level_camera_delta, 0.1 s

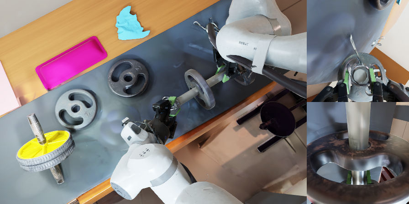R 235 933 342, -3 95 -31, 52 -25 -81, 28. L 67 930 237, 43 46 77, -31 -73 61, 38. Camera 1005, 0 97 26, 100 0 0

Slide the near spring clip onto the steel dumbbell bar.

R501502503502500500472 L501499501504503499462
